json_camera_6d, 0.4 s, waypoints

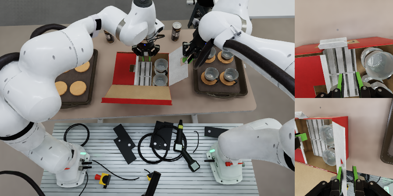R 190 -183 895, -34 48 81, 94 17 29, 25. L -4 -209 973, 4 42 91, 100 2 -5, 28. Camera 959, -1 -42 -91
{"right": {"position": [0.190, -0.183, 0.895], "rotation": [0.003, -0.861, 0.508, 0.942, 0.173, 0.288], "gripper": 0.025}, "left": {"position": [-0.004, -0.209, 0.973], "rotation": [0.035, -0.910, 0.414, 0.999, 0.016, -0.049], "gripper": 0.028}}

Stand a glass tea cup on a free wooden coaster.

{"right": {"position": [0.190, -0.183, 0.895], "rotation": [0.003, -0.861, 0.509, 0.942, 0.173, 0.288], "gripper": 0.024}, "left": {"position": [0.023, -0.206, 0.976], "rotation": [0.035, -0.909, 0.415, 0.999, 0.024, -0.033], "gripper": 0.027}}
